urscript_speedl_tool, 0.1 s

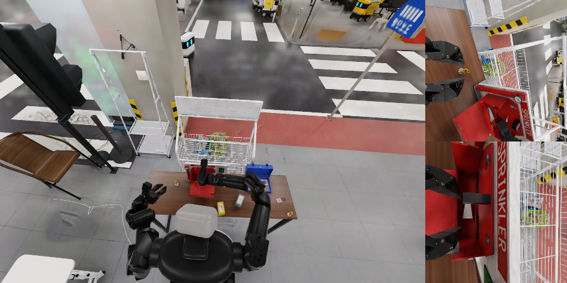R -44 1174 557, 3 90 42, 100 0 -6, 59. L -336 1111 466, 34 57 74, 91 0 -42, 26. Camera 1357, 1 79 62, 100 -1 0

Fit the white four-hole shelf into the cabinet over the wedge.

speedl(in_tool([0.048, 0.171, -0.237, -0.01, 0.18, -0.03]), a=5) # right
rq_move(192) # right
speedl(in_tool([0.000, 0.000, 0.000, 0.00, 0.00, 0.00]), a=5) # left
rq_move(188) # left
